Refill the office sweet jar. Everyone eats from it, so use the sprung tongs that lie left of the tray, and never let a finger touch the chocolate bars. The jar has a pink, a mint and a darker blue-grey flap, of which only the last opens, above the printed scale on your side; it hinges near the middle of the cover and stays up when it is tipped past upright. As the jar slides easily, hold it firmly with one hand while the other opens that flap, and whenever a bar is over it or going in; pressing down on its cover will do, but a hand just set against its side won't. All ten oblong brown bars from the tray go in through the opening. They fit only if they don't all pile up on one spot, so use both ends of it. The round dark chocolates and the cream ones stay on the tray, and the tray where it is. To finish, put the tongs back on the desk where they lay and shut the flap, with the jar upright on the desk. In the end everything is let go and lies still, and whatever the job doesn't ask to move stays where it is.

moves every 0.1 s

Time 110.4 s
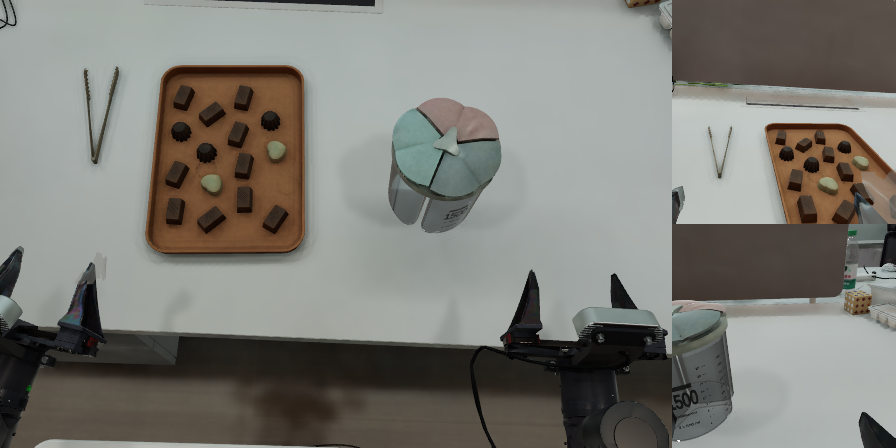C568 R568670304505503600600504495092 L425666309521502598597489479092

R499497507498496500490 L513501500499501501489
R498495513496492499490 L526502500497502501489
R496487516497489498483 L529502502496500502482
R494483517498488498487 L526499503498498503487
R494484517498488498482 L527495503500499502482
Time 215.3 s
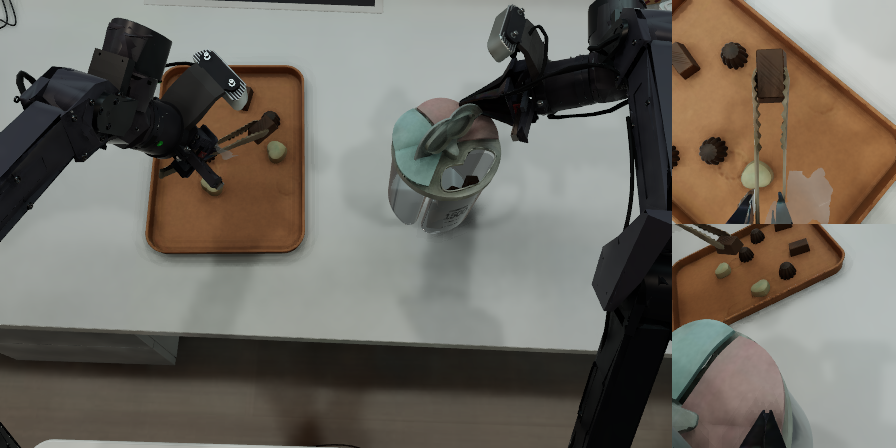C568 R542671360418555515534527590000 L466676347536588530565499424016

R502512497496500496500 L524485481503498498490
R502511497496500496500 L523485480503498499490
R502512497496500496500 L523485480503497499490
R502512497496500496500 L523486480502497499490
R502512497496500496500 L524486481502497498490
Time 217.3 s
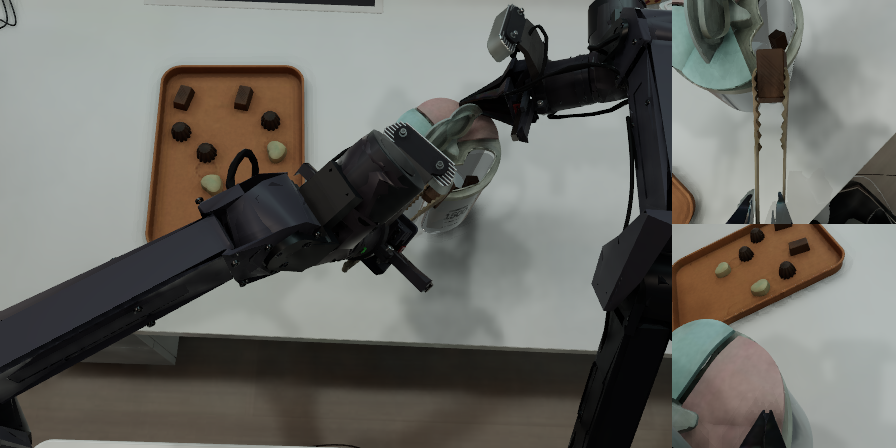C568 R542671360418555515534527590000 L520657315542583537568498427016

R502511497497500496500 L516500514502498500490
R502512497496500496500 L512501513
R502512497496500496500 L514499516503498500490
R502512497496500496500 L516501517503498500490
R502511497496500496500 L508501511
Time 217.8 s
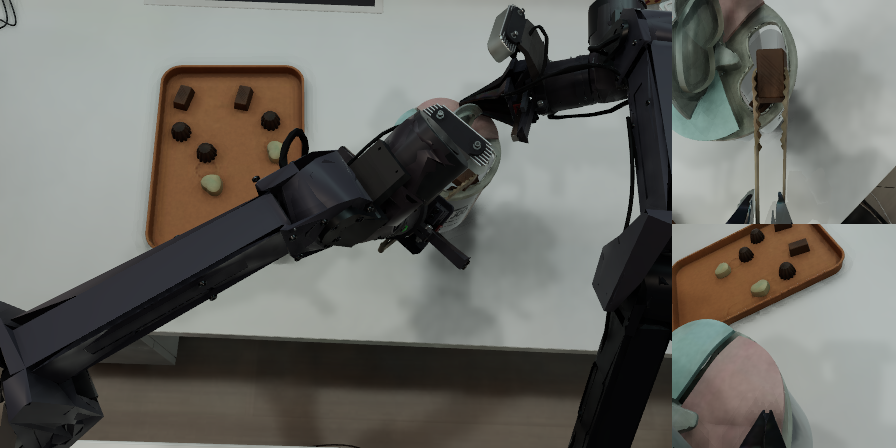C568 R542671360418555515534527590000 L528659320542583538569498428016

R502511497496500496500 L506499509
R502512497496500496500 L506497510
R502512497496500496500 L507499510
R502511497496500496500 L505500509
R502511497496500496500 L504499509
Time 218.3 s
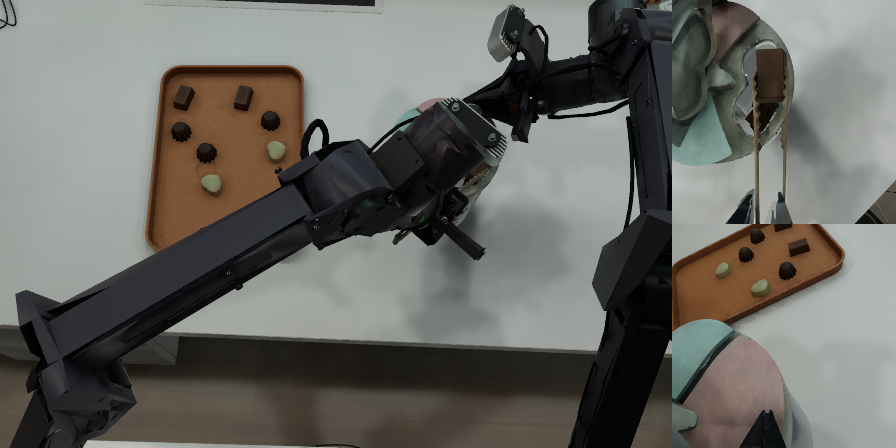C568 R542671360418555515534527590000 L531660323542583538569498428016

R502511497496500496500 L504498509
R502512497496500496500 L504498508
R502512497497500496500 L504499507502499499490
R502512497497500496500 L501499505
R502512497496500495500 L501497505
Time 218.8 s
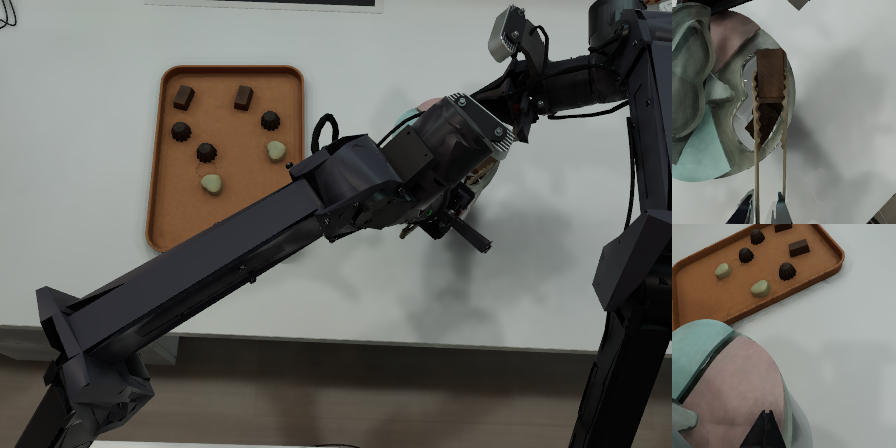C568 R542671360417554515534527590000 L533661324542583538570498428016

R502512497496500495500 L500496504
R502511497496500495500 L500495504
R502511497496500496500 L500496504
R502512497496500496500 L500496503
R502511497496500496500 L500496503
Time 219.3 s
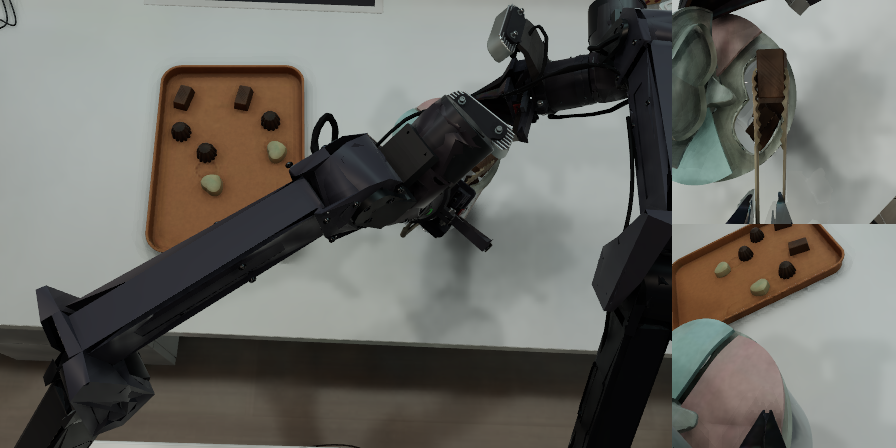C568 R542671360418555515534527590000 L533660325542582539570498428016

R502511497496500496500 L500497502
R502512497496500496500 L499497501
R502511497496500496500
R502511497496500496500
R502512497496500496500
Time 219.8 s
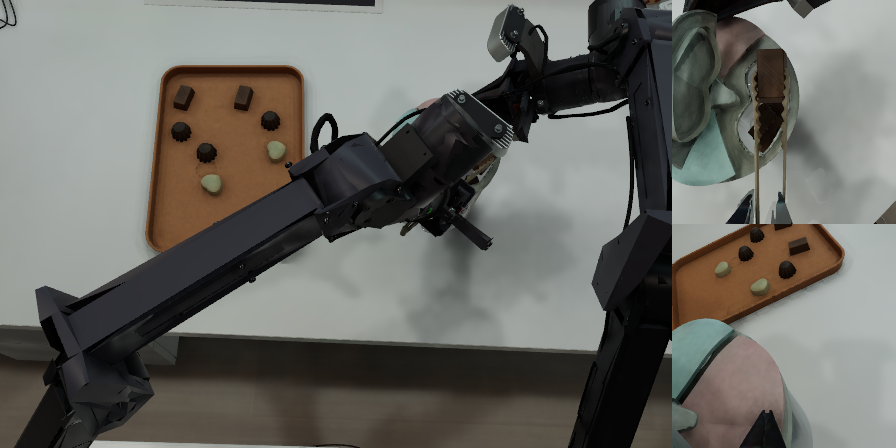C568 R542671360418555515534527590000 L533660325542582540570498429016

R501511497497500496500
R502511497497500496500
R502511497496500496500
R501511497496500496500
R502511497496500496500
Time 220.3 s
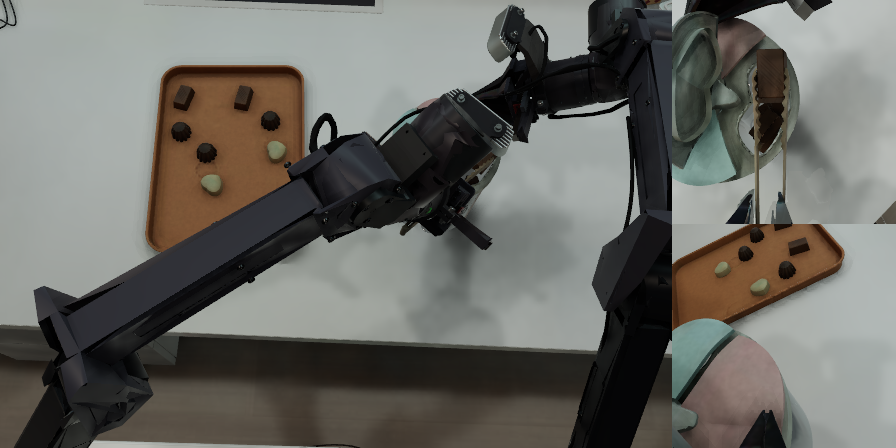C568 R542671360418555515534527590000 L533660325542582540570499429016

R502511497496500496500 L500503501
R501511497496500496500 L500506502500499500490
R502512497496500496500 L500507502
R502511497496500496500 L500507502
R502511497496500496500 L500504502500499500514
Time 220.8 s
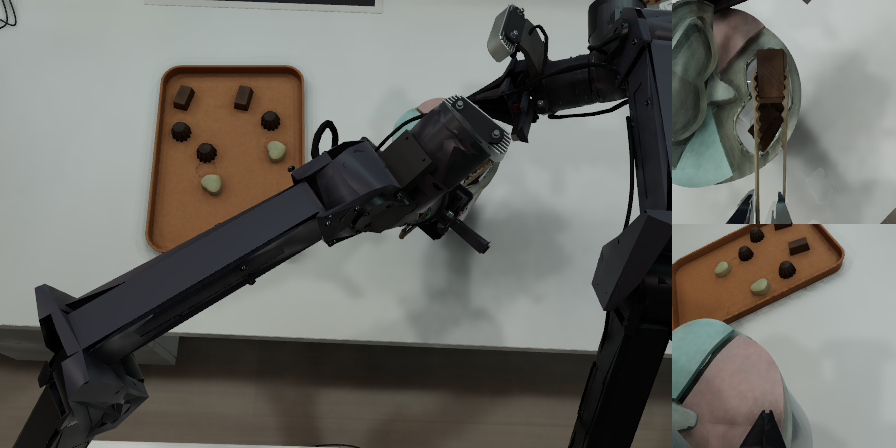C568 R542671360418555515534527590000 L533663325541582540570499429016

R502511497497500496500 L500501502500500500505
R502512497497500496500
R501512497496500496500 L500500501500500500495
R502511497496500496500 L491493494
R502511497496500496500 L483485487499499500500
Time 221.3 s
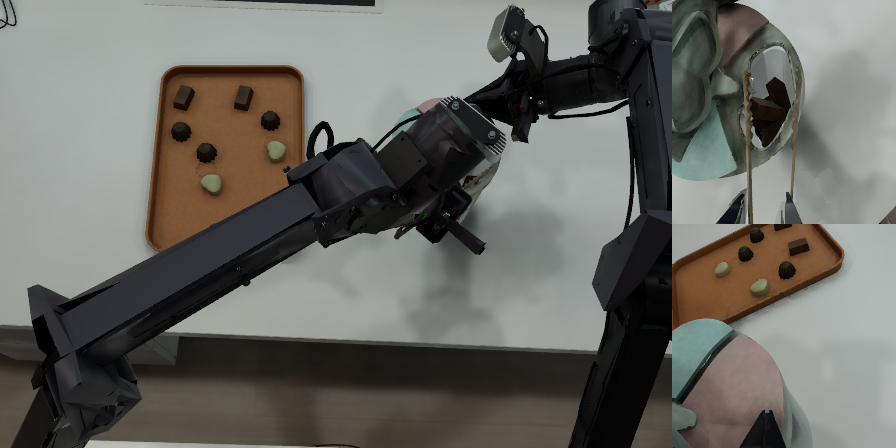C568 R542671360418555515534527590000 L531661324541582540571499429024

R501511497496500496500 L477484481499498500500
R502511497496500496500 L475491477499497500507
R502511497496500496500 L474499477498496501500
R501511497496500496500 L474500480499496500500
R501511497496500496500 L471501485499496500500
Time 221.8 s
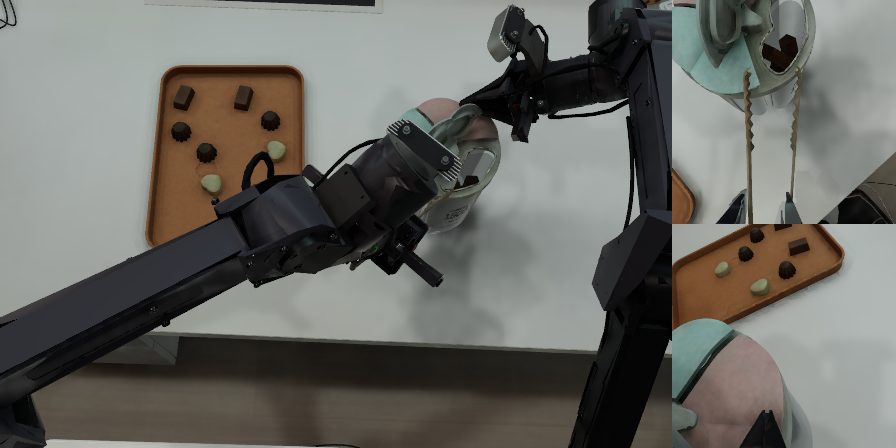C568 R542671360418555515534527590000 L518657314539583540573499432024

R502511497496500496500 L469502489499495500500
R502511497497500496500 L468505498498494500500
R501512497497500496500 L467508506498494501500
R501511497496500496500 L470511514498495501500
R502511497496500496500 L473512517498496501500
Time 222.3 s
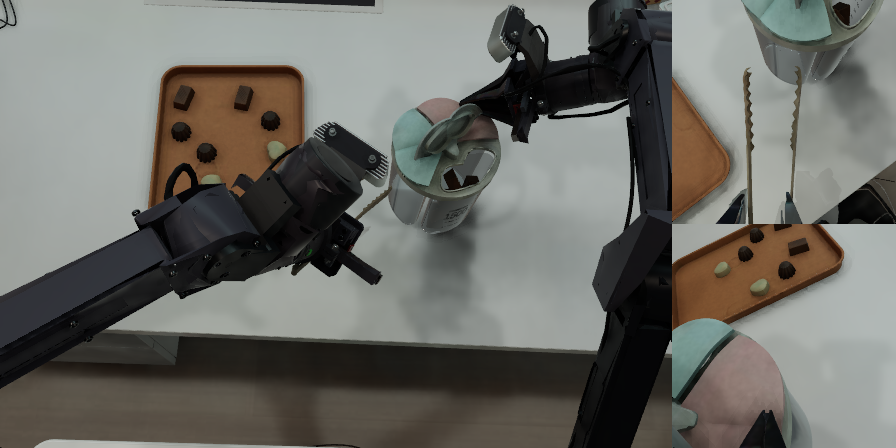C568 R542671360418555515534527590000 L502659316534584543579499439024

R502511497496500496500 L476512518498497500500
R501511497496500496500 L476512519498497500500
R501511497496500496500 L476512520498497501500
R502511497496500496500 L477513520498497501500
R502511497496500496500 L476513519497497501500
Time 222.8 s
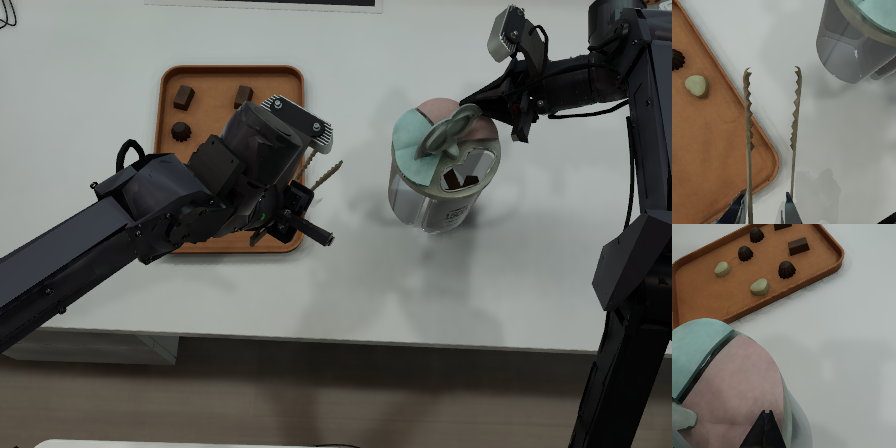C568 R542671360418555515535527590000 L490664326530585543583499445024

R501511497496500496500 L476512519497497500500
R501511497496500496500 L476512520498497500500
R501512497496500496500 L477513520498497501500
R501511497496500496500 L477513520498498501500
R502511497496500496500 L477515520497498501500
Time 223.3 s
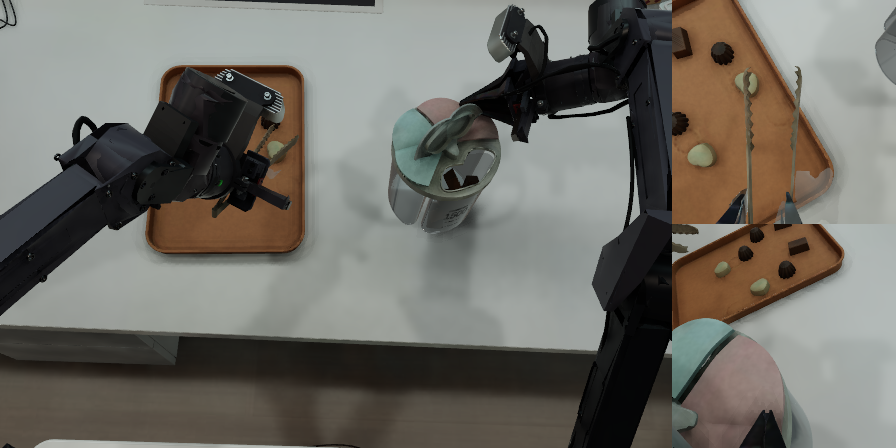C568 R542671360418555515535527590000 L478668336526586544587499451024

R502511497496500496500 L476516520497497501500
R501511497496500496500 L477516520497497501500
R501511497497500496500 L477515520497497500500
R501511497497500496500 L477515520497498500500
R502511497496500496500 L477513521498498500500
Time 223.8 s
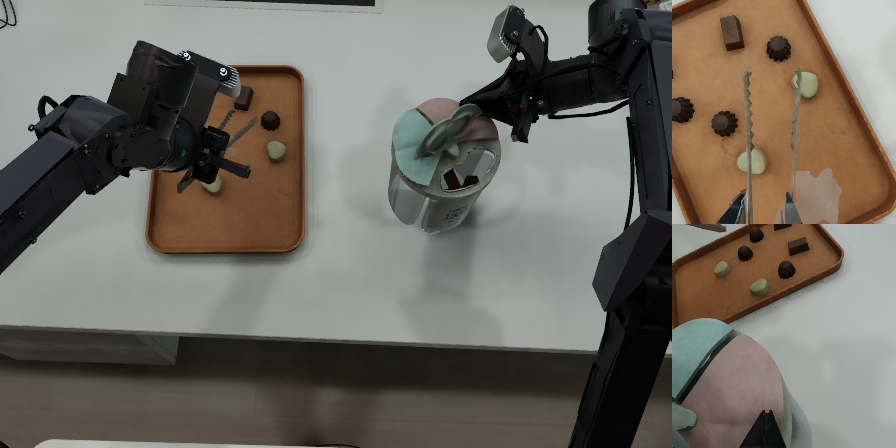C568 R542671360418555515535527590000 L463674348521588543591499458024

R502511497496500496500 L477513522498497500500
R501511497496500496500 L478514521497497500500
R501511497496500496500 L478514521497497500500
R502511497496500496500 L477514521497497500500
R502511497496500496500 L477513521497497500500
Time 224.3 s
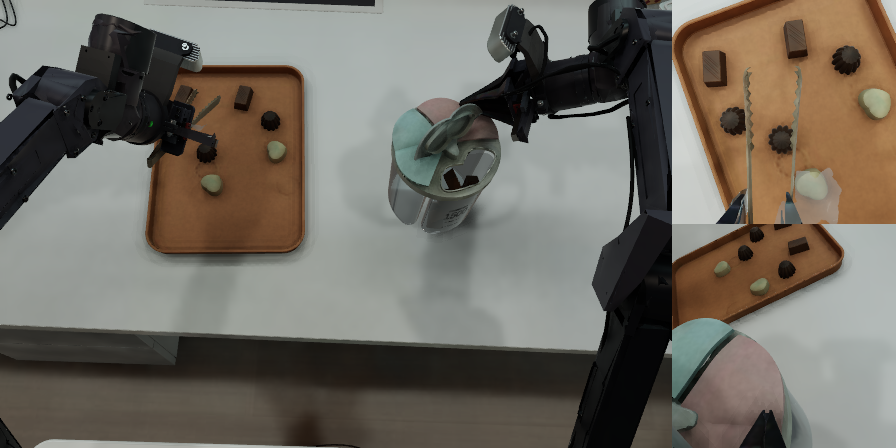C568 R542671360418555515535527590000 L452679358517589543593500464024

R501511497496500496500 L487509512
R501511497496500496500 L489510508
R501511497496500496500 L489511509497500500500
R501511497496500496500 L486513511497498500500
R502511497496500496500 L491510506
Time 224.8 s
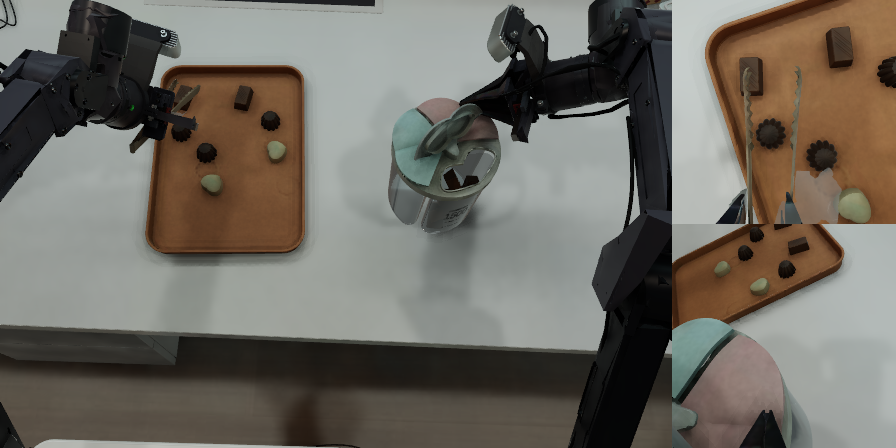C568 R542671360418555515535527590000 L445683365515589542595500467024

R501511497496500496500 L494510502
R501511497496500496500 L494510502
R501511497497500496500 L494511503498500499500
R501511497496500496500 L495512502
R502511497496500496500 L497511501498500499500
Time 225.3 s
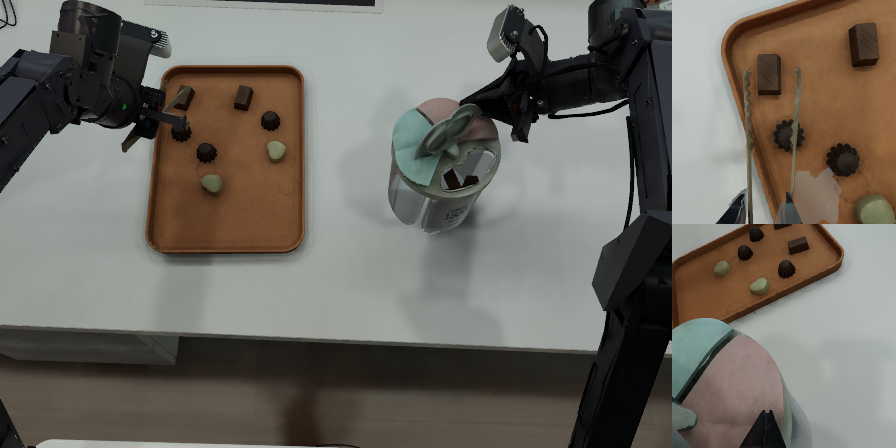C568 R542671360418555515535527590000 L441686367513590542595501469024

R501511497496500497500 L497509501
R501511497496500497500 L496510501
R501511497496500497500 L497511501498500499500
R501511497496500497500 L499509500
R501511497496500497500 L501507499
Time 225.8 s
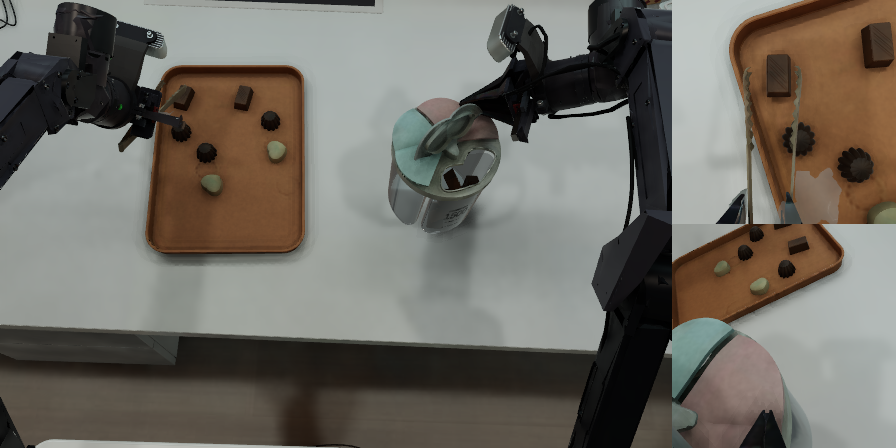C568 R542671360418555515535527590000 L439687368513590542595501470024

R501511497496500497500 L501505498
R501511497496500497500 L501505498
R501511497496500497500 L501505498
R501511497496500497500 L501505498
R501511497496500497500 L501503498
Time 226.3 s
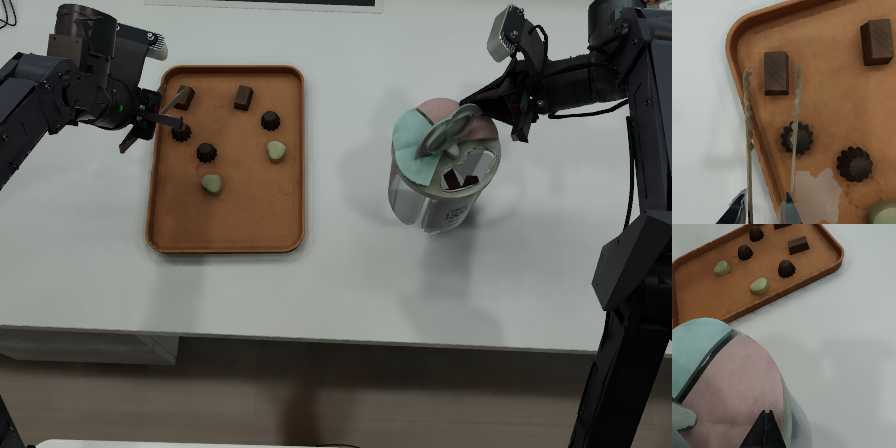C568 R542671360418555515535527590000 L439688368514590541595500469024

R501511497496500497500 L501502499
R501511497496500497500
R501511497496500497500
R501511497496500497500
R501511497496500497500
R501511497496500497500
R501511497496500497500 L502508505
R501511497496500497500 L503516510
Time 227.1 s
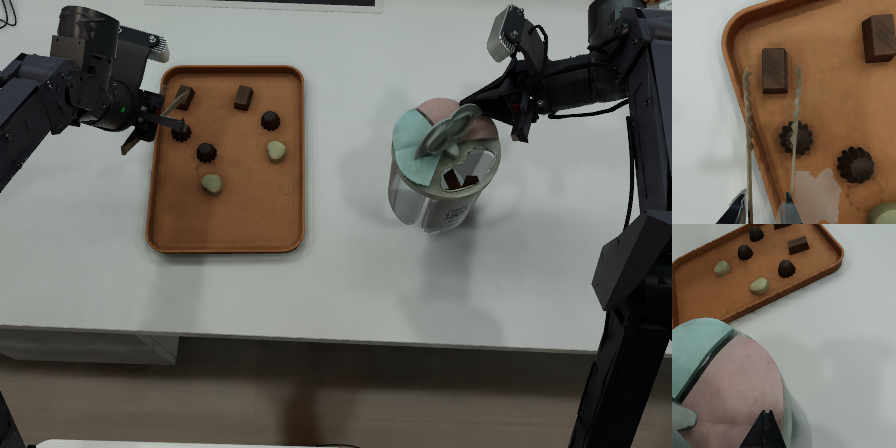C568 R542671360418555515535527590000 L439690368514590540595499469024

R501511497496500497500 L503518510
R501511497496500497500 L502514508
R501511497496500497500 L501506505502499500490
R501511497496500497500 L501503502
R501511497496500497500 L501500501501499500488
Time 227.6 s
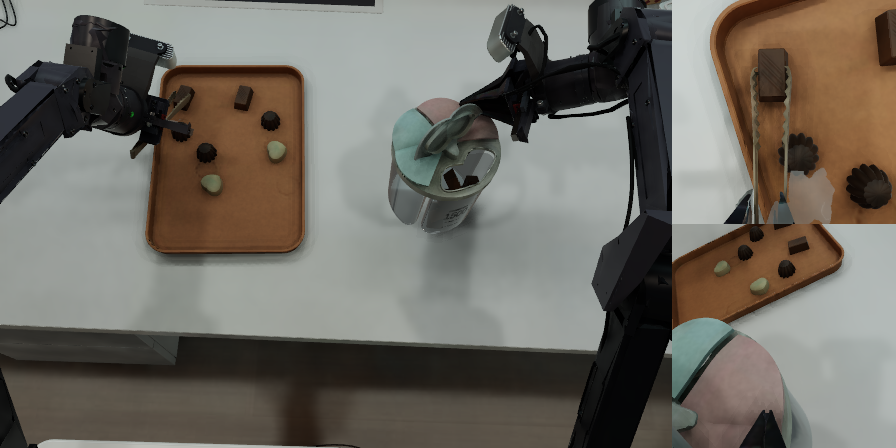C568 R542671360418555515535527590000 L440696370514591540595499469017

R501511497496500497500 L500499502501499500491
R501511497496500497500 L500482500501500500493
R501511497496500497500 L501466499501501500494
R501511497496500497500 L510463490502503500494
R501511497496500497500 L520468482502504499490
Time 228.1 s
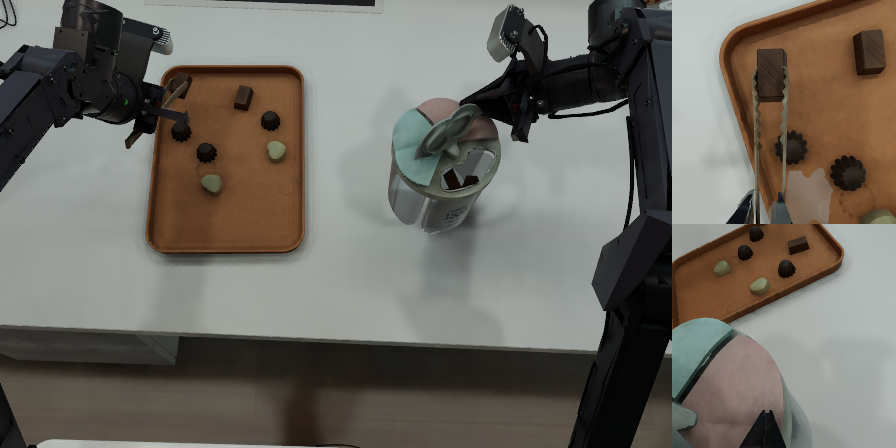C568 R542671360418555515535527590000 L442686368515590541595499467016

R501511497496500497500 L527479477501505499490
R501511497496500497500 L526486476501504500490
R501511497496500497500 L525487477502503500490
R501511497496500497500 L525486478502503499490
R501511497496500497500 L525485479502503499490
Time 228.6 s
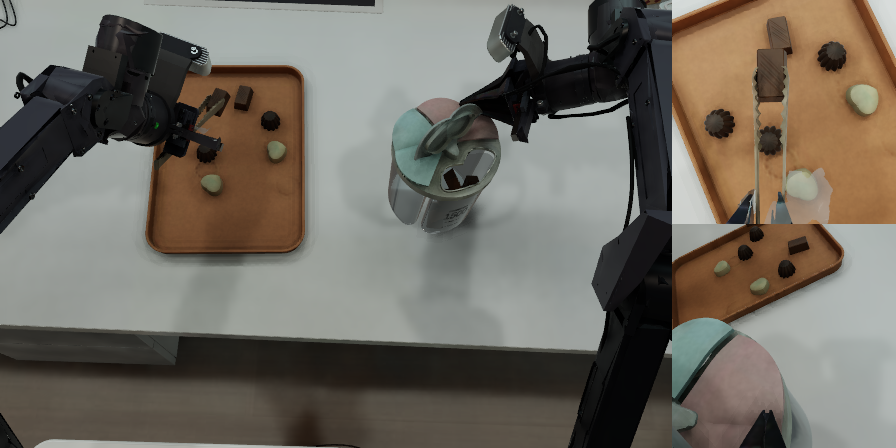C568 R542671360418555515535527590000 L455680357520589541592498460016

R501511497496500497500 L525486479502503499490
R501511497496500497500 L525487478502503499490
R501511497496500497500 L525487478502503499490
R501511497496500497500 L525486479502502500490
R501511497496500497500 L525486479502502500490
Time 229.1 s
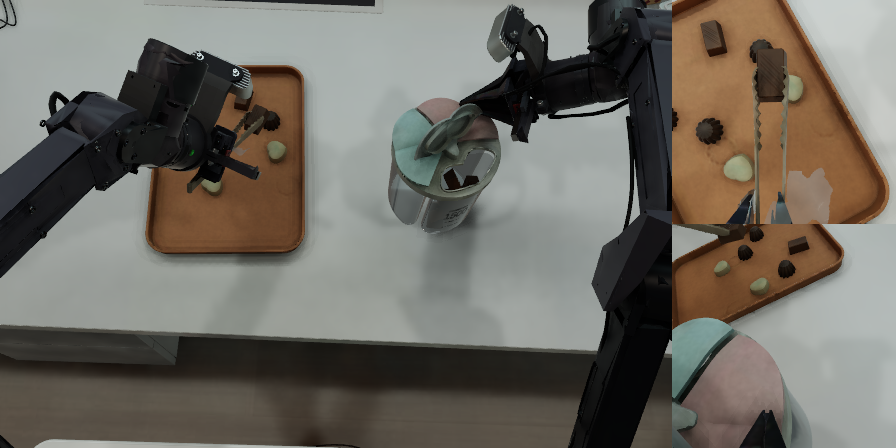C568 R542671360418555515535527590000 L469674346524588541588498453016

R501511497496500497500 L524487478502502499490
R501511497496500497500 L524487478502502499490
R501511497496500497500 L524487479502503499490
R501511497496500497500 L524487479502503500490
R501511497496500497500 L524486479502502500490
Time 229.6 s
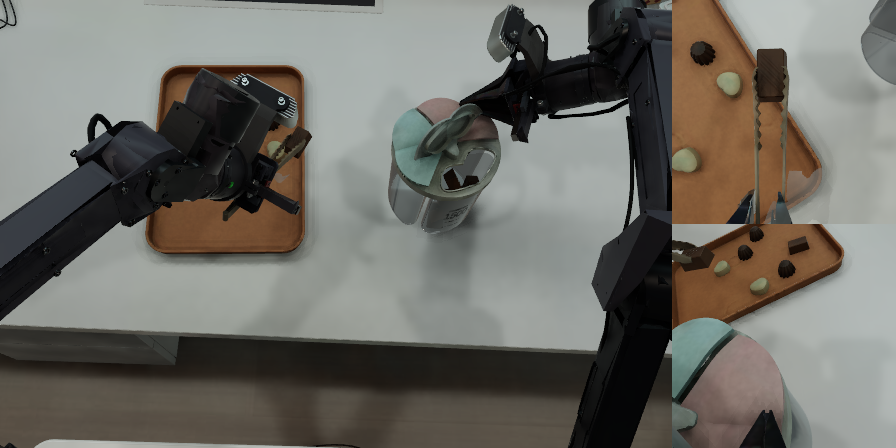C568 R542671360418555515535527590000 L482669334528587541585498447016

R501511497496500497500 L525485479502502499490
R501511497496500497500 L524485480503502499490
R501511497496500497500 L524485480503502499490
R501511497496500497500 L524484480503502499490
R501511497496500497500 L524485481502502499490
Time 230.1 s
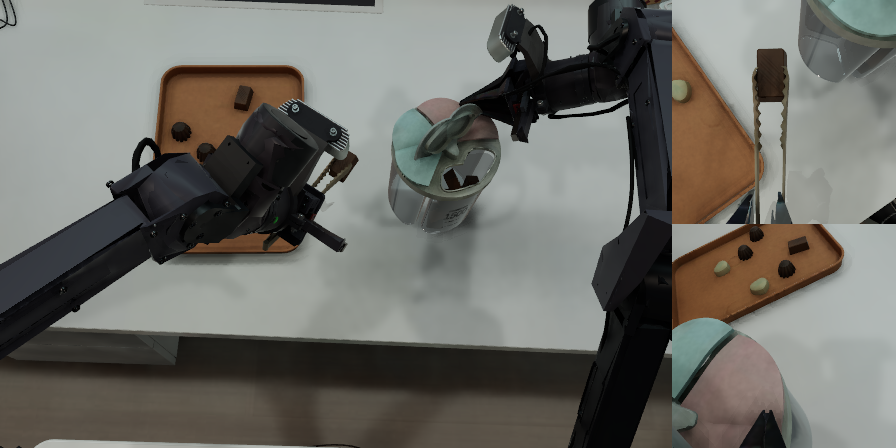C568 R542671360418555515535527590000 L495663323533585541581498441016

R501511497496500497500 L524486481502502499490
R501511497496500497500 L525488481502502499490
R501511497496500497500 L527489482502503500490
R501511497496500497500 L528489485502503500490
R501511497496500497500 L530491493502502500490
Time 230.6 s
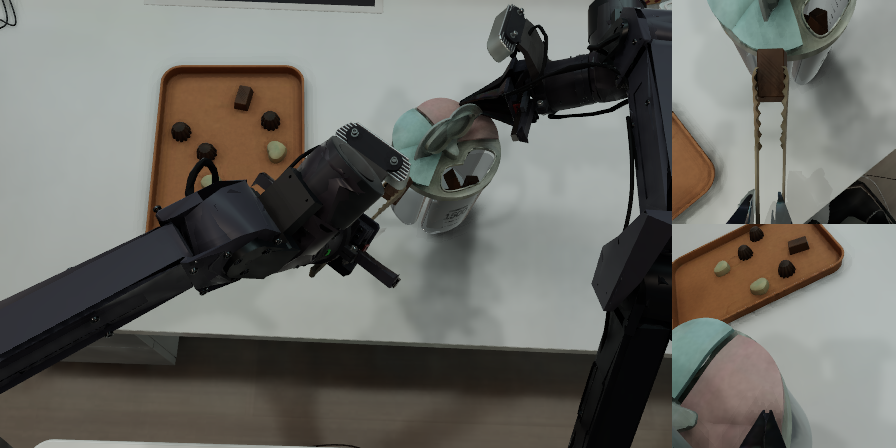C568 R542671360418555515535527590000 L508658314537584540576497436016

R501511497496500497500 L532493499503502499490
R501511497496500497500 L531497508503502499490
R501511497496500497500 L531499514502502500490
R501511497496500497500 L526501518502502500490
R501511497496500497500 L520503517502502500490
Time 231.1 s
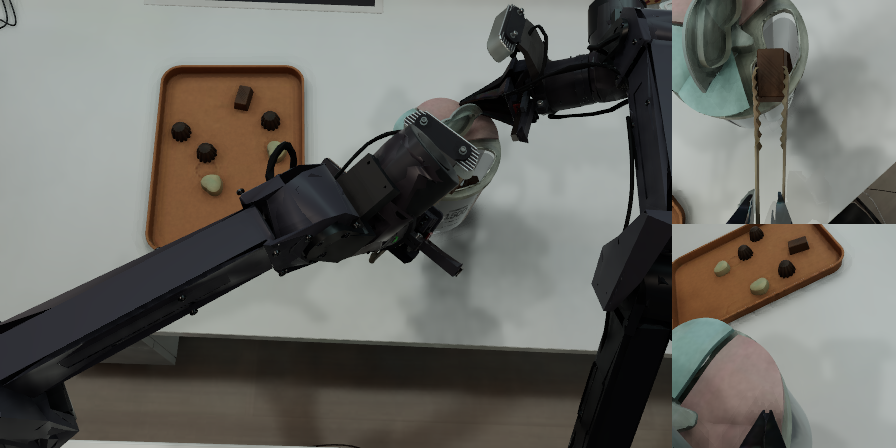C568 R542671360418555515535527590000 L524657317540582540574498432016

R501511497496500497500 L515501515502502500490
R501511497496500497500 L509499509
R501511497496500497500 L507500507
R501511497496500497500 L508499508
R501511497496500497500 L508500508501501500490
